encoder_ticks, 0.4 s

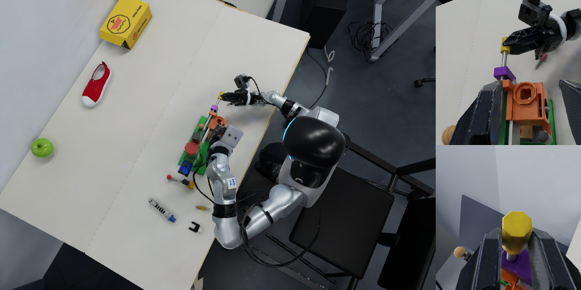R joints -20 -17 -8 9 89 35 38, 344 -115 153, 73 52 45, 50 5 -87, 16. L joints -82 81 -39 -30 -70 39 -32, 264 19 268, 28 -83 -48, -93 -10 -36, 39. Camera 156 274 1159, 11 -21 -97, -88 -47 0
1825,1856,1954,2151,3062,2444,2482,16,1110,2968,1609,1708,1257,2486,1681,39

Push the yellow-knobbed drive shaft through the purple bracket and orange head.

1831,1889,1978,2121,3041,2423,2463,0,1110,2968,1609,1708,1257,2486,1681,40
